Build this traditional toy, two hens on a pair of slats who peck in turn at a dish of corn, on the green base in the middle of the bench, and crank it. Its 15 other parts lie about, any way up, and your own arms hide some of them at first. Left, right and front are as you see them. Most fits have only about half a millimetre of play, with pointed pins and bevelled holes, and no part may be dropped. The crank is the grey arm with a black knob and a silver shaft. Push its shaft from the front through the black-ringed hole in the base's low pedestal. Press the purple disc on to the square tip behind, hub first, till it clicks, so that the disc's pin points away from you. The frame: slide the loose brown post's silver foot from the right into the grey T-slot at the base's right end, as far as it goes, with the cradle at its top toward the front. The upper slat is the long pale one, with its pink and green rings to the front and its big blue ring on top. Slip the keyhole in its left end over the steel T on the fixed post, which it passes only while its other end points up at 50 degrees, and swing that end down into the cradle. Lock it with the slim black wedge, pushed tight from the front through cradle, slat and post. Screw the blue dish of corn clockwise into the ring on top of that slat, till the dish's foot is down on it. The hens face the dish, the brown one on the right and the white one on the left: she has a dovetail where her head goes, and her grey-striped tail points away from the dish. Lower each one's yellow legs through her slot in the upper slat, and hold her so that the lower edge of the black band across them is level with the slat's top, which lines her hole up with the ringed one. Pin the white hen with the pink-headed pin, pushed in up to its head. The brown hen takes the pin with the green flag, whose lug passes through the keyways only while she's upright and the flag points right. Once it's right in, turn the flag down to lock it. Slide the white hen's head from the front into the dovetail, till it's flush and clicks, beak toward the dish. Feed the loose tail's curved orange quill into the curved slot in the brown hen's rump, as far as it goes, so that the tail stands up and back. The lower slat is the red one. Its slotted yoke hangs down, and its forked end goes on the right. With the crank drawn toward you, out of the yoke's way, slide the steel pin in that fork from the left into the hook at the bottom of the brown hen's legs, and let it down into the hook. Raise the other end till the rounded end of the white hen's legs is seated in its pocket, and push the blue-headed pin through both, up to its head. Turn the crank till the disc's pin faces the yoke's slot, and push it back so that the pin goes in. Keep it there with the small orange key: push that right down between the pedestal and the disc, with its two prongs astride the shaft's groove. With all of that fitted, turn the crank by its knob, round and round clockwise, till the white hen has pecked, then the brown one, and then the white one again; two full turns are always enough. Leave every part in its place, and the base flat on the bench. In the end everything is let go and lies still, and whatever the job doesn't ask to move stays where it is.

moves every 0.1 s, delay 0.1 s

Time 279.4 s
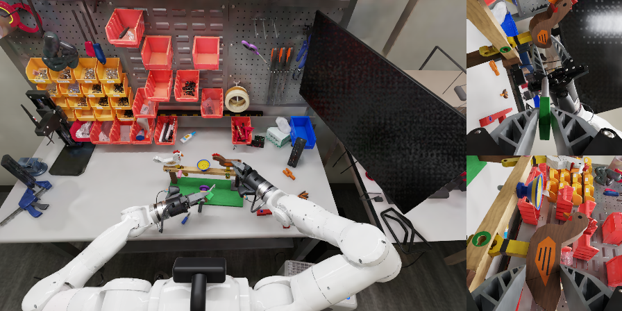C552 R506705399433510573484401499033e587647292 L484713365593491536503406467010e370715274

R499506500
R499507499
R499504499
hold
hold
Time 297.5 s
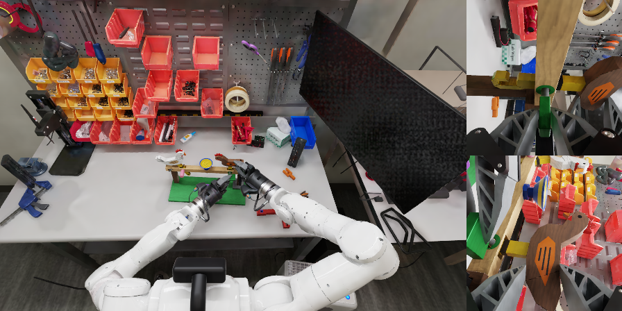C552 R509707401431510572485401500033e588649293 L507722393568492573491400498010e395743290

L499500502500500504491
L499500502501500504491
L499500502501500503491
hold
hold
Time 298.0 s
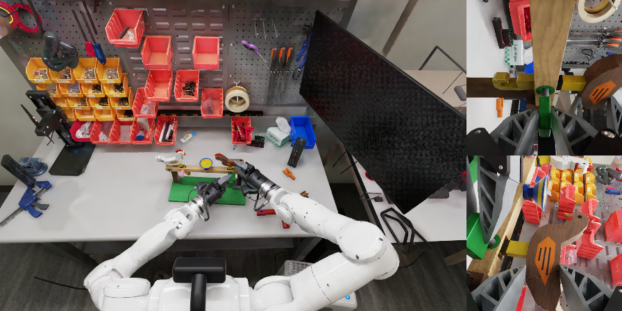C552 R509707401431510572485401500033e588649293 L507722393569495572495400498010e395741292

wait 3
R500499500499499500490 L499500502
R501498501 L499500502
R501498501 L499500503500499504491
L499501504500499507491
R500498500 L499500503500499502491
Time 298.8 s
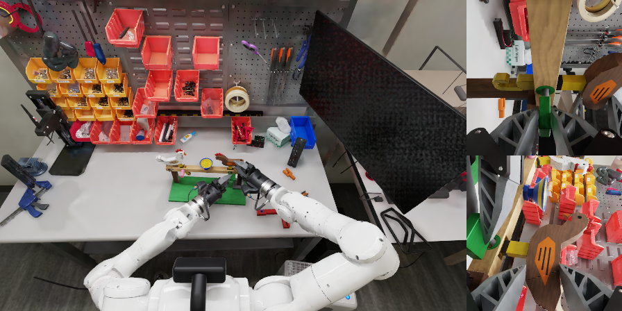C552 R509707401431511571485401501033e588649293 L508722394569498572499400498010e395741292

R499499500 L498499503500500495491
L498499503500500492491
R500499501 L498500504500499493491
L498500504500499499491
R499499500 L498501504500499505491
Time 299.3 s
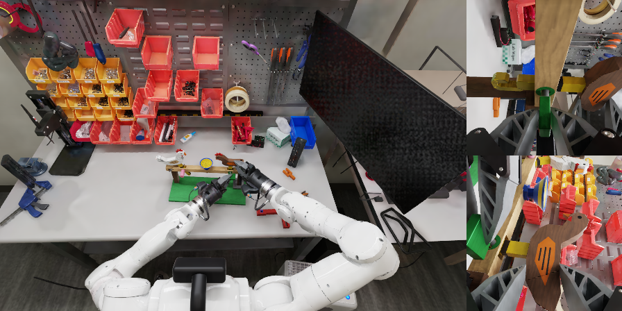C552 R509707401431511571484401501033e588649293 L508722394569493572492400498010e395742291

L498500504500499505491
L498500503
L498500503
L498500503
L498500502
L498500502
L498500502
L498500502
L498500502
L498500502
L499500502
L499500501
L498500501
L498500501
L498500501
R500499500 L499500502
L499500503
L499501503500500503491
L499501504500500506491
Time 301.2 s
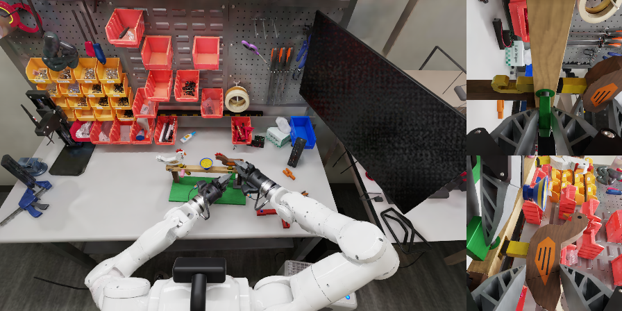C552 R509707401431511572485401501033e587649293 L508722395569497572497400498010e395741293

L498500504500500501491
L498500503500499495491
L498500503500499493491
L498500504500499492491
L498500504500500498491
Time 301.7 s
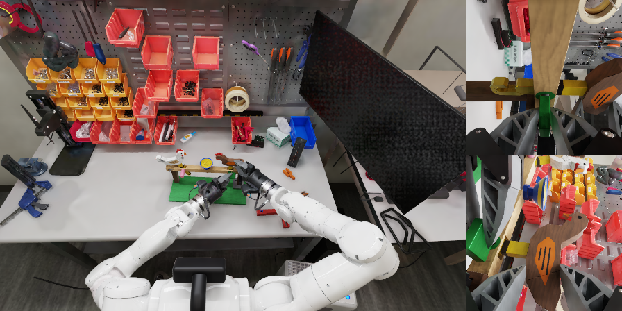C552 R509707401431511572485401501033e587649293 L508722395569494572494400498010e395741293

L498501504499499504491
L498500503500499504491
L498500501
L498500501
L499500501
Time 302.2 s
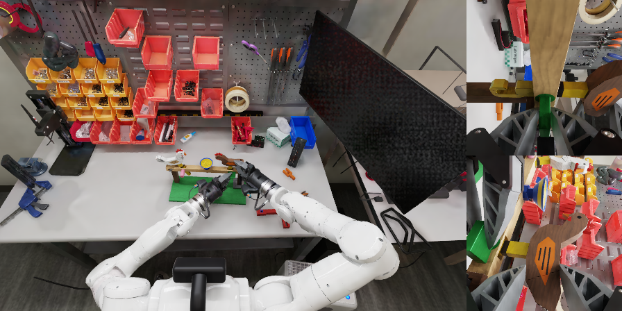C552 R509707401431511571485401501033e587649293 L508722396569496572496400498010e396741293

L499500502
L499500502
L499500501
L499500501
L499500501
L498500501
L498500501
L499500501
L499500502
hold
L499500501500498500491
hold
L499500501499497500491
L499500501500498503491
L499501501500498505491
L499501501500499509491
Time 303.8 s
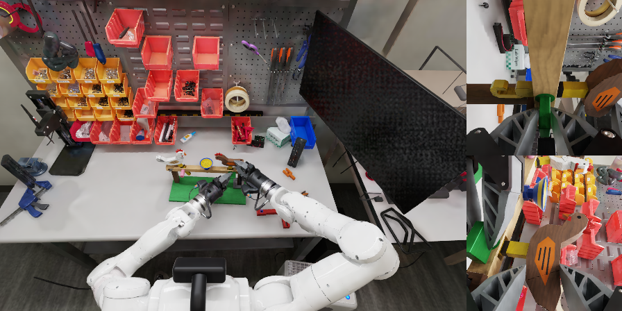C552 R509707401431511571485401501033e587649293 L508722396567497574498400498010e396741294

L499501501500500512491
L499501501501500514491
L499502501501499514491
L499501501500499508491
hold
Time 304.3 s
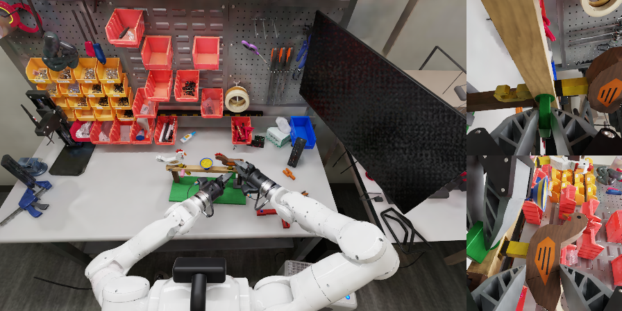C552 R509707401431511571485401501033e587648293 L508723396566510575518402497010e395737299

hold
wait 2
R498499500500498495490
R495498501499497491490
R493498501499498487490
R492498501500500486490
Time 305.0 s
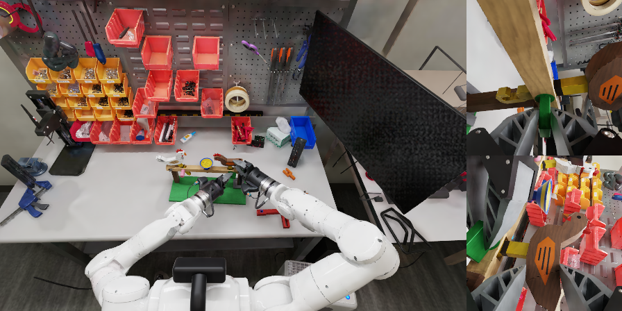C552 R508707401430518570476403501033e585645292 L508723396566511575519402497010e395737300

R495499500500501491490
R496499500499501493490
R495499501499500491490
R495499501500500491490
R495499501500501491490
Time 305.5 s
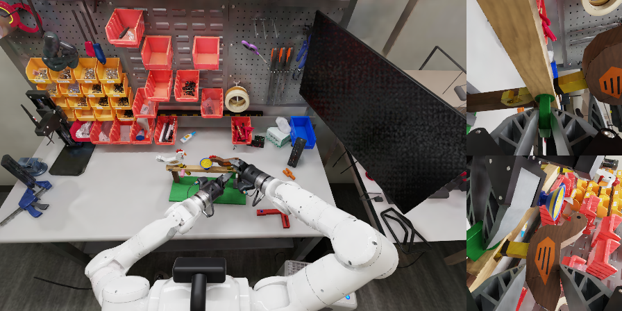C552 R505706401435530569459409501033e579638290 L508723396565511575520402497010e395737300

R494500501500501489490
R495500501500500491490
R498500501499501496490
hold
hold
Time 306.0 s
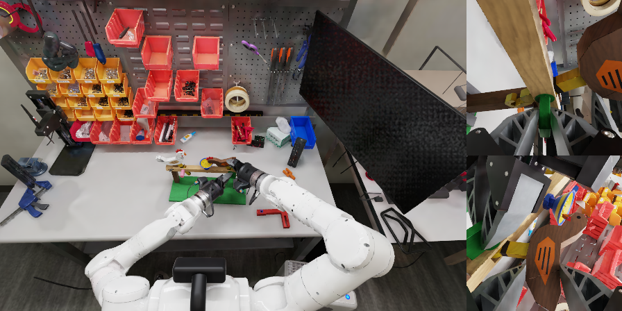C552 R503706401439539570448415502033e573633289 L508723396565511575520402498010e395737300

hold
hold
R501500501500500500514
R501500501500500500508
R501500501500500500506
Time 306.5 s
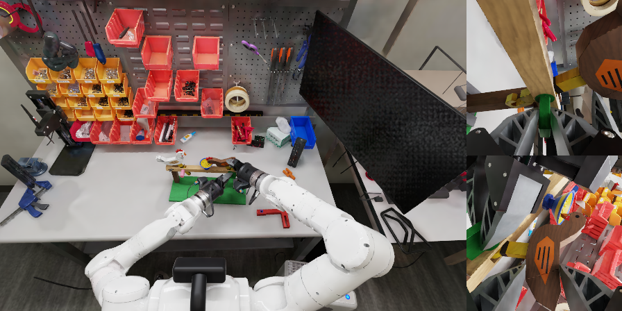C552 R502706401439538569448415501039e573633289 L508723396565511575520402498010e395737300

R503504501
R503504501
R503504500
R502503500
R502503500
R502503500
R501503499
R500503499
R500503499
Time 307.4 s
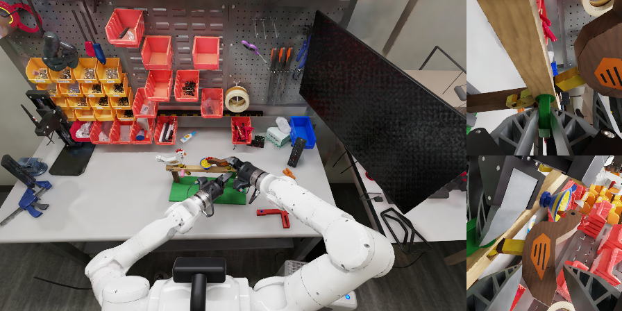C552 R503705402439538570448415501041e573633289 L508723396565511575520402498010e395737300

R500502499
hold
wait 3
R504498495
R507497492
R507495492
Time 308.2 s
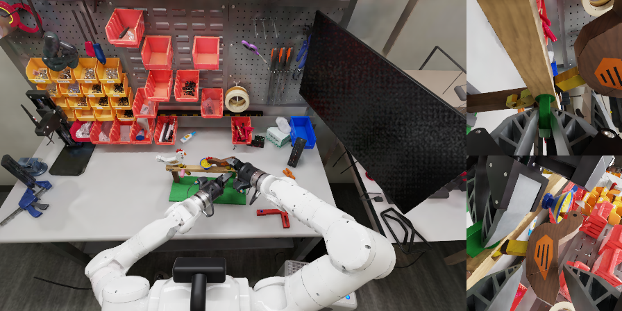C552 R504705400439538570448415502041e573633288 L508723396565511575520402498010e395737300

R506496493
R505496494
R505497494
R504497494
R504497494
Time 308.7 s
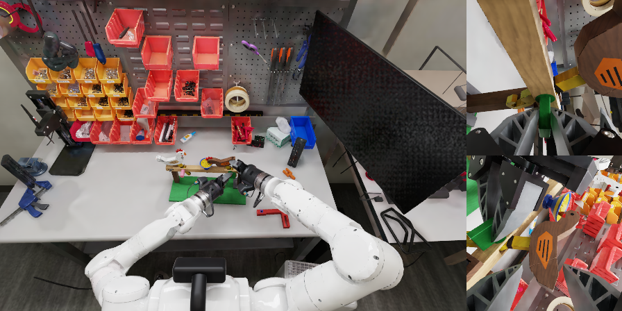C552 R507704397439538570448415502041e575633283 L508723396565511575520402498010e395737300

R503497495
R502498498
hold
hold
hold
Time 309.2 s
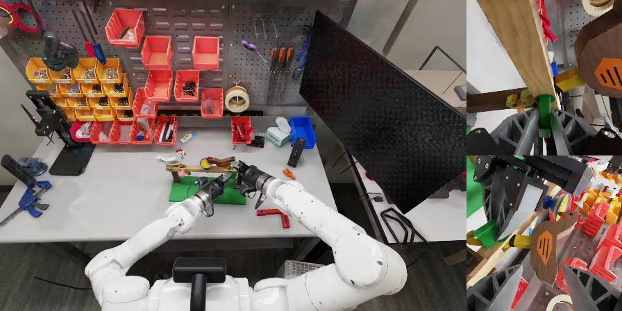C552 R508703396439538570448415502041e576632281 L508723396565511575520402498010e395736301

L500501500500499505491
L500501500500499509491
L500501500500498513491
L499502500500498516491
L499502500500499517491
L499502500500499518491
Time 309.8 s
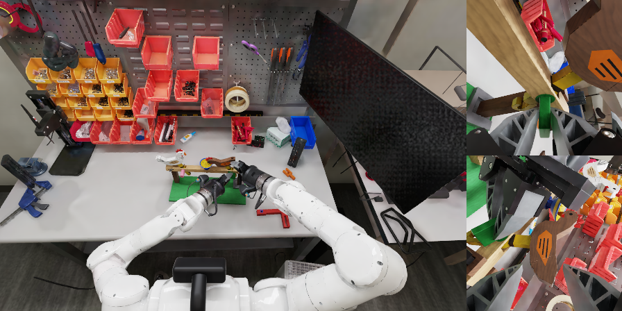C552 R508703396439538570448415501041e576632281 L507724396560524576539408498010e396732307

L499502500501499518491
L499502500501500518491
L499502500500500518491
L499502501500500519491e517487521
L500501501501500512491e512494512
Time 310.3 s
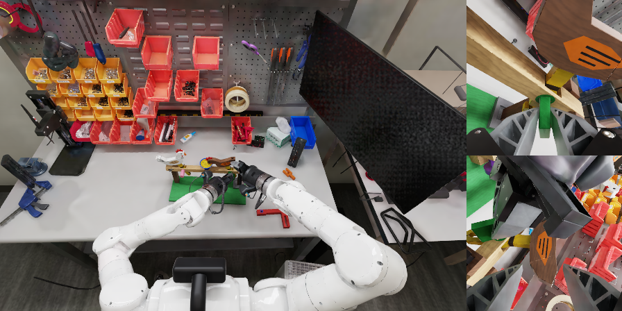C552 R508703396439538570448415501041e576632281 L507724396549541577566425498010e400725317

L500501501501500503491
L500501499
hold
hold
L499501498
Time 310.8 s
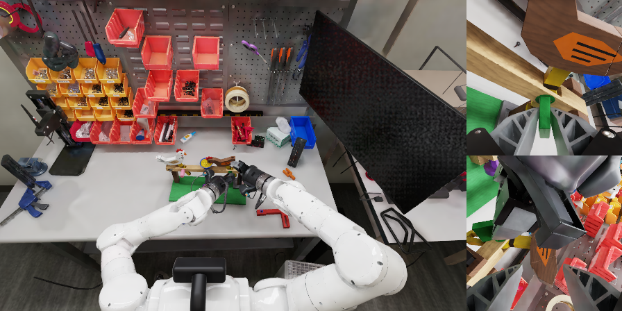C552 R508703396439538570448415501041e576632281 L506724397547543577570429498010e403724320

L498501496
L497501495
L496501495
L495501495
L495501495
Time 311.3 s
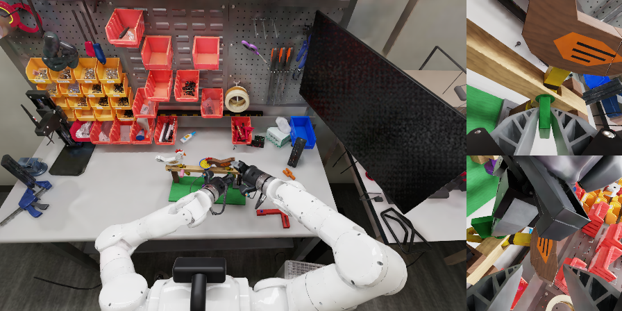C552 R508703396439538570448415501041e576632281 L506724395547543577570429497010e402724319

L495501495
L496501495
L497501496
L498501497
L499501498
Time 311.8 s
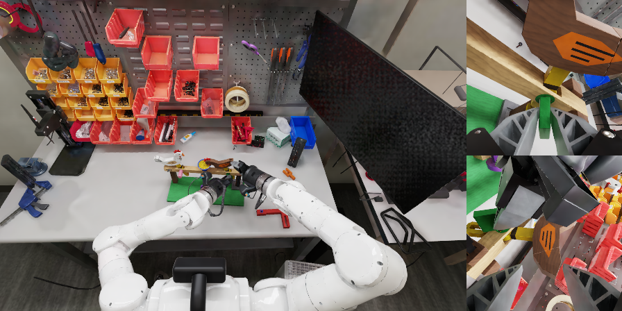C552 R508703396439538570448415501041e576632281 L504724394547543577570429497010e400724318

L500501498
L500501498
L500502498
L500502498
L500501498e498496502
L500501498e498496502
L500502498
L500502498
L500502498
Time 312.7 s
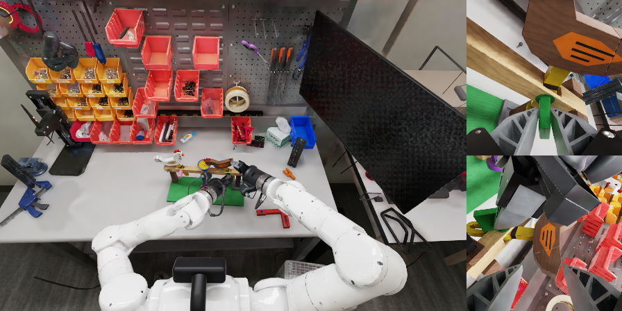C552 R508703396439538570448415501041e576632281 L504724394547543577570429497010e399723318

L500502498
L499501499
L499501500
L499501500500500500514
L499501500500500500509
L501501499499500500506
L505502495
L505502495
L504501496
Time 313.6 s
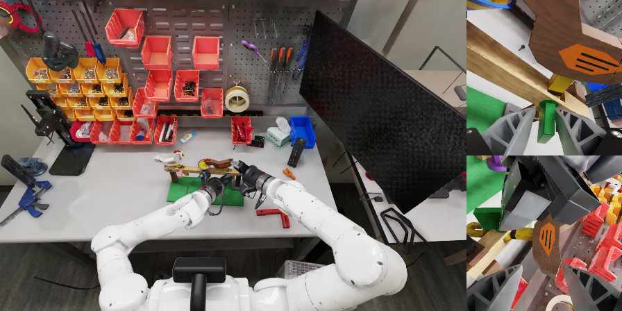C552 R508703396439538570448415501041e576632281 L503724395545543578570429499019e399723318

L504501497
L503501498
L502500498
hold
hold
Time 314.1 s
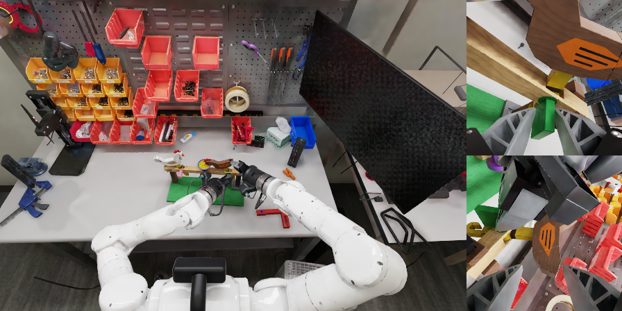C552 R508703396439538570448415501041e576632280 L503724394546543577570429498019e399723318

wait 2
R508495490500500499500 L493494490
R515489481499500498500 L487488480
R510489486499500493480 L477481483500501499500
R501492495498500488480 L471481488499502498500
R496495498498500489489 L470482495
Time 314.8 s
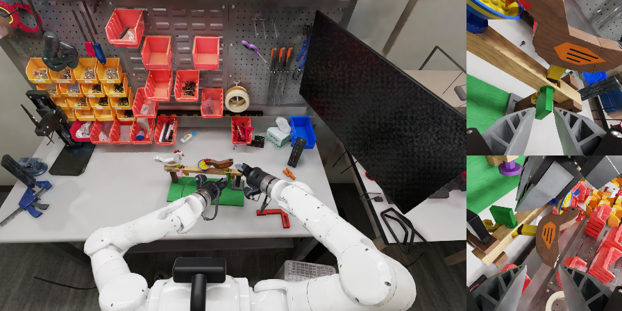C552 R511701391442544568442419503028e575630273 L498720387548544576570428498019e393721315

R495493500499500490500 L470483497501500498500
R496496499498500489500 L468483497500500497500
R495494500498499489500 L463483499500499497500
R496495500499500493500 L474487500
R496497501499500493500 L473489502501499499500
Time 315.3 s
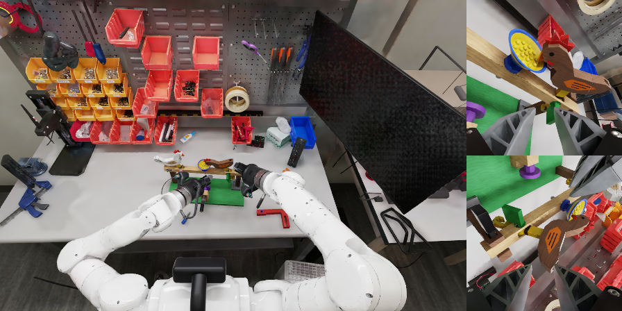C552 R510699390451557566427432505022e565625270 L483712385551543575567425498019e380715303

R495499500498500491500 L469488501501500498500
R494498500497500489500 L461486504502498498500
R496499499498500492500 L472491503
R495500500499500493500e489496502 L472494503
R495503499498500491500 L467495503501499501500
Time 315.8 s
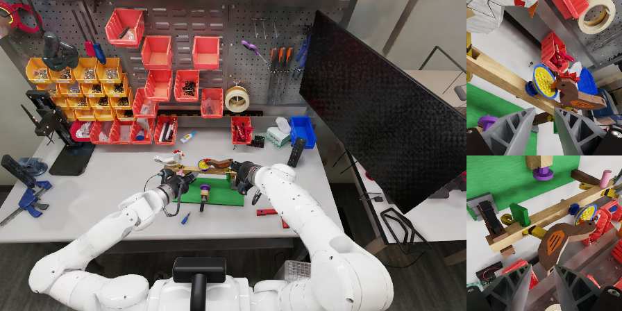C552 R509698390461566564417445507022e557621270 L470707385552540575564424496019e370706289

R493503499497499490500 L458495506501497502500
R495502500498499493500 L470497503500498502500e490473473
R496503500498500493500 L470501503500498504500e493458471
R496506499497500490500 L466503503500499504500
R493506499497499489500 L456505505500497506500
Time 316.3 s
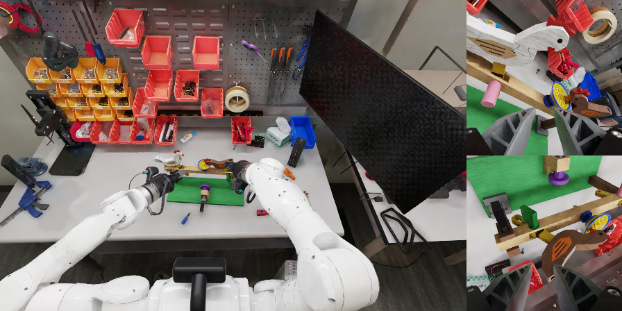C552 R507700390472574561409459508022e549619271 L455706386550541576567426496019e365689274

R494504499499500493500 L469504504500497504500e507448474
R494506499498500490500 L485503502e506468488
R494510498496500485500 L496503501
R490512499496499482500
R490513499496499482500
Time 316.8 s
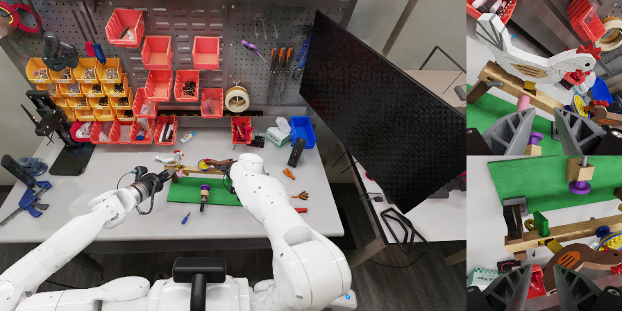C552 R506703389490581557402481509022e537618274 L446707387546543577570429498019e366672264

R490516498496499482500e469504515
R491518498496499483500e471506516
R490520498495499484500
R491519498496499486500
R492515498497499489500
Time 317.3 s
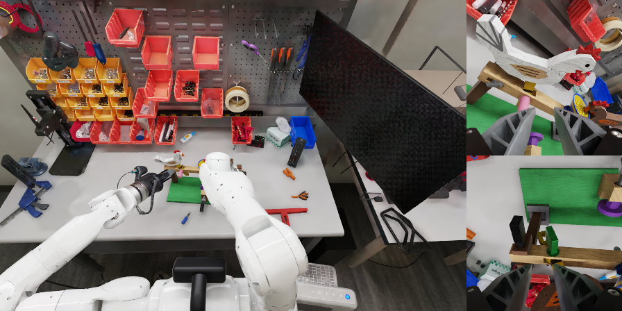C552 R503711389516584552401514508022e521620281 L446707387546543578570429498019e366672265

R494513498497500492500e496505516
R495511498498500494500e504503518
R494511498498499495500 Le499507501
R496509499499499495500 Le498507501
R497509500499499494500
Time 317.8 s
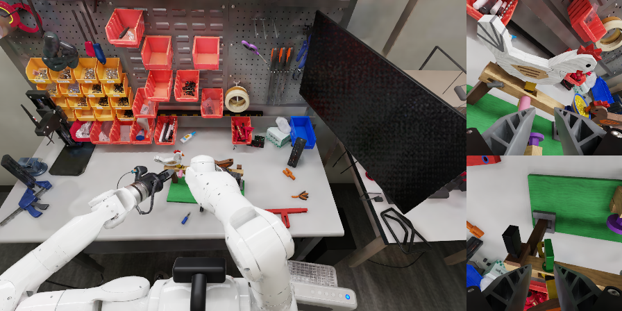C552 R501716388527583549404527506022e517623287 L445707387546543578570429498019e366673265

R497509499498500494500e503505517
R497507499499500496500e510503518
R496504500
R498502499
hold
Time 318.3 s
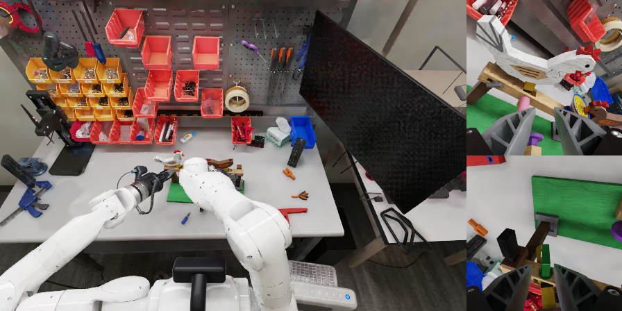C552 R500718388532581548406534506022e517625292 L445707387546543578570429498019e366674265

hold
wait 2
R501507504
R503512508
R503512508499500499500
R502508506e508505516
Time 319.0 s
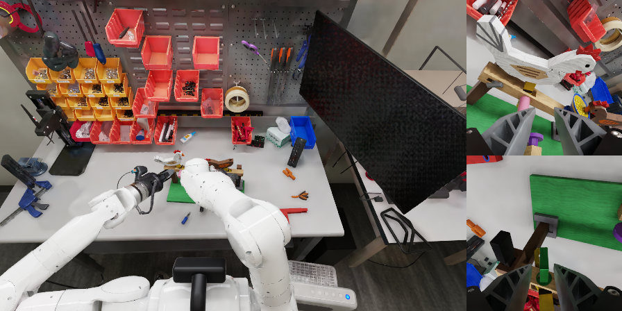C552 R501721390532582548406534506022e517625294 L445707387546543578570429498019e365674265

R502507505e512504516
R501508504
R501507503
R502506504
R503506504
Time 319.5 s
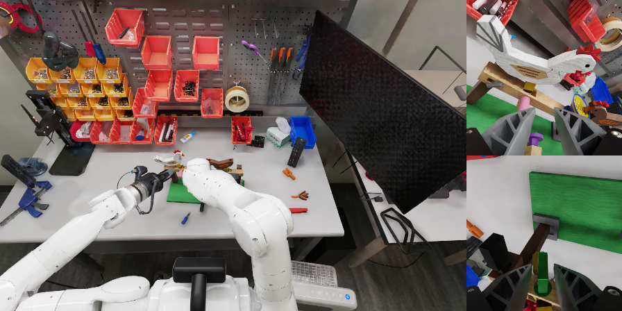C552 R502725392533582548406535505022e520627300 L445707387546543578570429498019e365674265

R502505504e508503510
R501503502500500500478e508503508
R499502500500500500478
R499500500500500500490
R499500500500500500490
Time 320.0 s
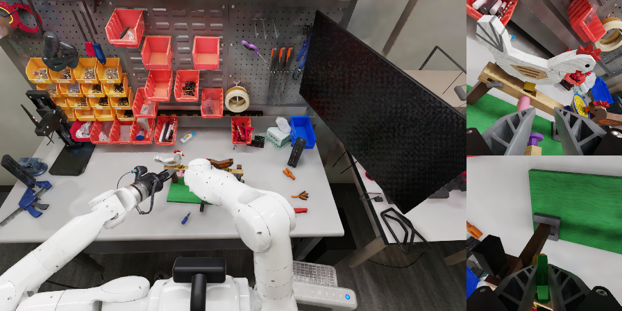C552 R503726393533581548406535505010e522628302 L445707387546543578570429498019e365674265

R499500500500500500490
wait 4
R499500500501500505490
R499500500501499510490
R499500500501499516490
R499500500501499519490
R499499499501500519490
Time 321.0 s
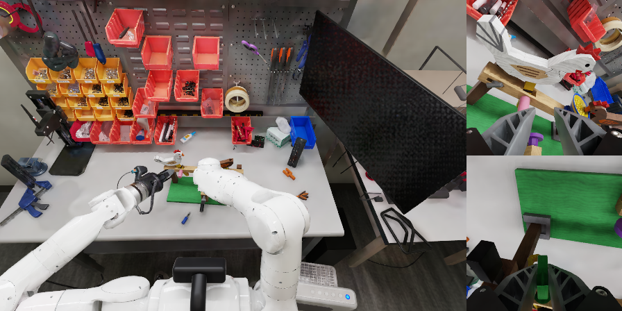C552 R502726393519585549402519505010e530627301 L445707387546543578570429498019e365674265

R499499499501500519490
R500499500501500511490e529502498
R501499500501500504490e513502500
hold
hold
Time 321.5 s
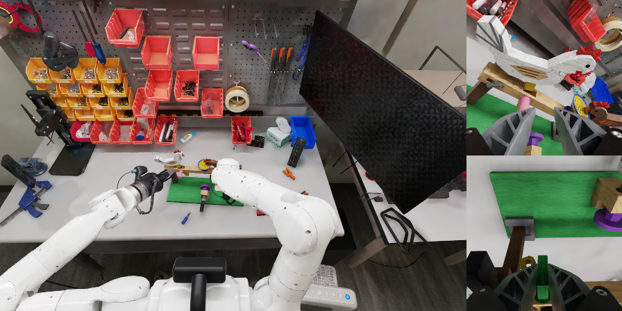C552 R501726393501586550400498505010e544626300 L445707387546543578570429498019e365674265

hold
hold
R501499501500500500514
R501499501500500500509
R501499500500500500506
hold
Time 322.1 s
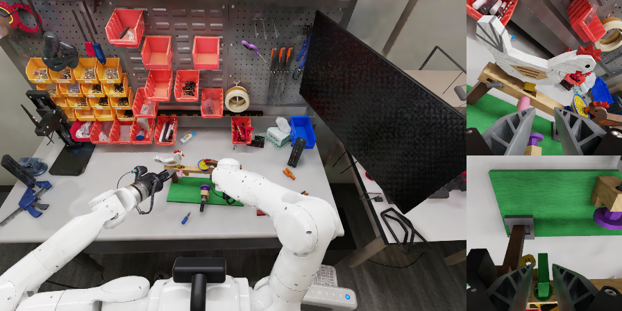C552 R501726393501586551400498505019e544626299 L445707387546543578570429498019e365674265

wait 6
R500489493
R500478486
R502469483500502501500
R506468482500504501500
R519479492502509502505
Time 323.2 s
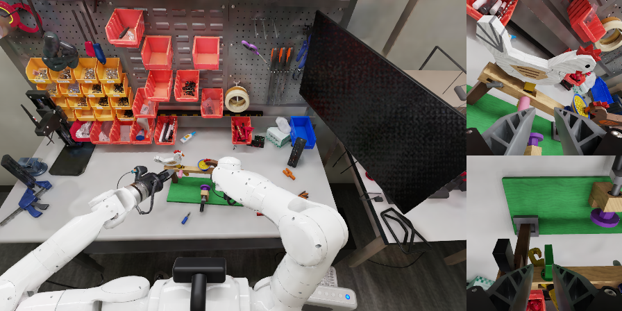C552 R503717388502586550400499507019e547624293 L445707387546543578570429498019e365674265

R529491500502512503505
R531498502501513503500e515502497
R531500503501513503500e515503499
R532504503501514503500
R530506502501513503500
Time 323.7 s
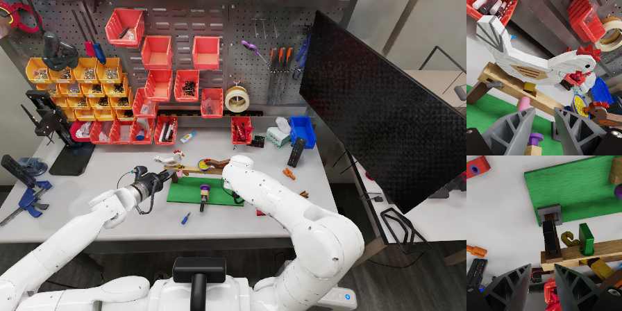C552 R518713388510585552404495526023e553623288 L445707387546543578570429498019e365674265

R529507503501513503500
R532510504501514503500
R530510503500513503500
R529513502500513502500
R531514504500514502500e510507510
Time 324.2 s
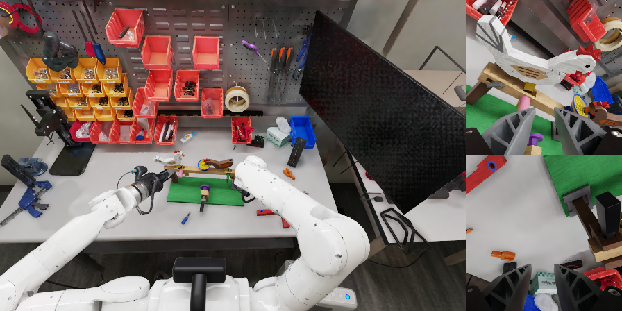C552 R534717390518584551412491547023e556624289 L445707387546543578570429498019e365674265

R531516503500514502500e511508512
R530517504500513502500
R530518504500513501500
R532519504499514502500
R531521503499514502500
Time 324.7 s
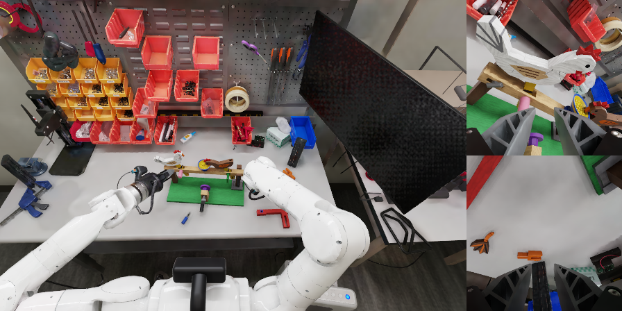C552 R550725393528584546426489566023e559628294 L445707387546543578570429498019e365674265

R531521502499514501500
R530522501498513500500
R519514501499508500500
R519515500499509500500
R524518500498512500500
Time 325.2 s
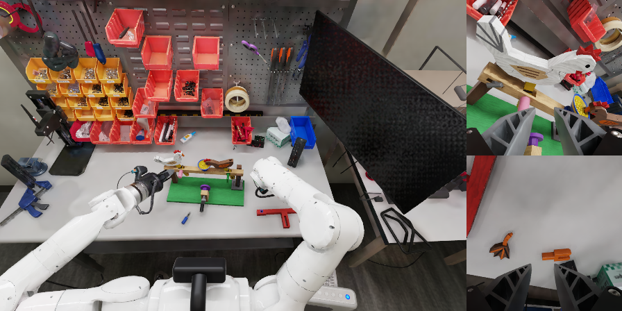C552 R563733394536585539440490579023e560632301 L445707387546543578570429498019e365674265

R530524499497514500500
R529524498497514500500e505516520
R526523496496513500500e506517518
R522520496497512500500
R513513498498508501500
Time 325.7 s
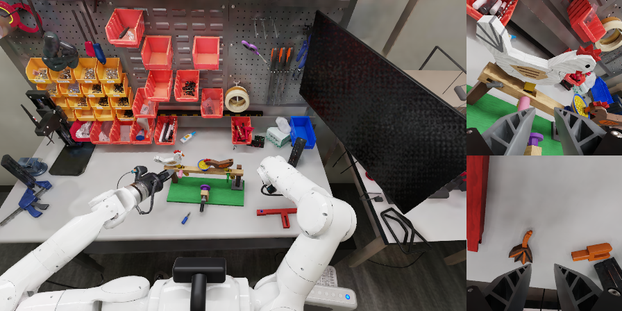C552 R577743393545586526459494591023e561638309 L445707387546543578570429498019e365674265

R511511497498507501500
R510511496498507501500
R510511496498507500500
R508509497498506500500
R506507498498504500500
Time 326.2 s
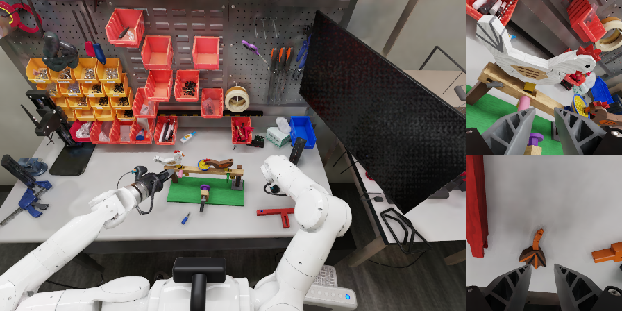C552 R583749392547587517469498595023e561642314 L445707387546543578570429498019e365674265

R504506498499504500500
R503506497499504501500
R504506498499504501500
R504506498498503500500
R502505498
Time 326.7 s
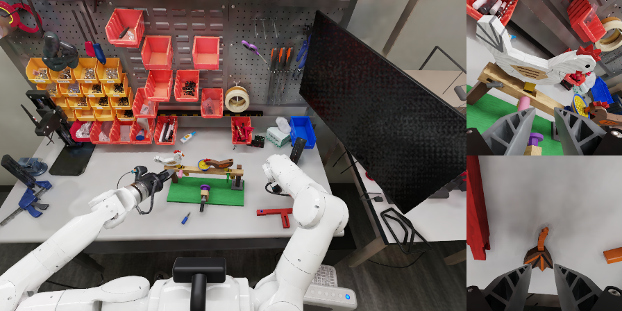C552 R586751391548587513475500597023e561644316 L445707387546543578570429498019e365674265

R499502499
R498501499
R498501499
R498501499
R498501499
hold
